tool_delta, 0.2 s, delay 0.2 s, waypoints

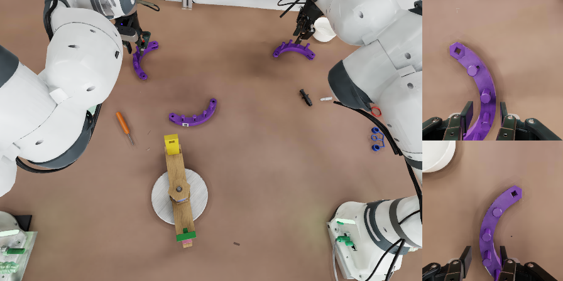R 434 641 763, 0 100 -1, 4 -1 -100, 43. L -219 658 636, 1 100 0, -99 1 14, 41. Camera 706, 10 92 39, 99 -10 0

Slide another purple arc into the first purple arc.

R500501499500500499499 L499503522498500502501
